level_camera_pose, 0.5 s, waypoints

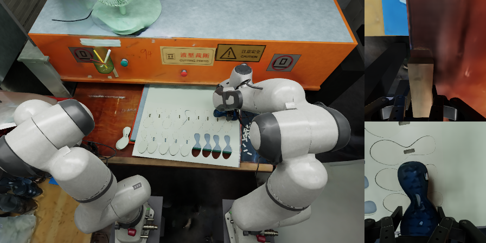R 247 1003 584, 1 100 -1, 24 0 97, 63. L -460 1087 357, 34 94 -2, 5 0 100, 36. Camera 1107, -1 88 47, 100 1 0
R562751396501600499524500597063 L385772339534594498505500600036

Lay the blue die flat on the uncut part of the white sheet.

R544753420499600499512501599023 L385772340534594498505500600000
